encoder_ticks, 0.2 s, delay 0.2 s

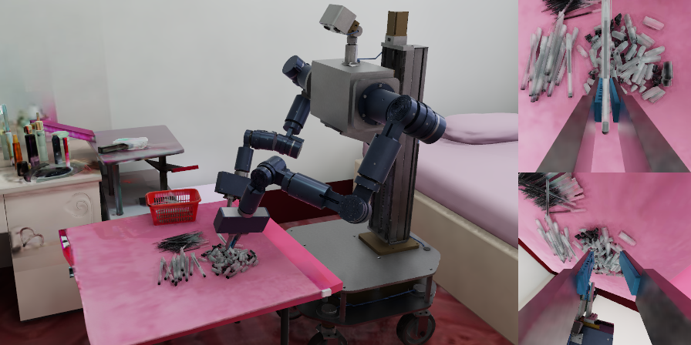R joints 129 -114 39 65 12 -75 -36, 447 17 95, 34 40 -85, -93 0 -37, 32. L joints -120 -83 140 -88 -32 76 37, 503 173 82, 21 -40 -89, -98 -9 -19, 9. Camera 947 1678 908, -32 -88 -34, -94 34 0
3511,749,2496,2790,2188,1195,1633,32,687,1099,3638,1052,1682,2911,2467,9

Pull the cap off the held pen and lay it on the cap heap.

3567,668,2402,2590,2219,1324,1709,30,786,1196,3688,830,1764,2960,2434,0
